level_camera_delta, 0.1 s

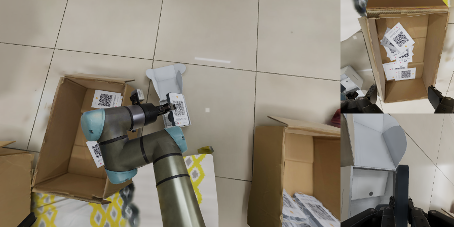R -2 541 99, 64 72 28, 71 -69 16, 21. L -335 291 -169, 0 89 46, -98 -10 20, 82. Camera 711, -1 99 14, 100 1 0

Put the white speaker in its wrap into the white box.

R501510499501500501479 L500500500500520510497
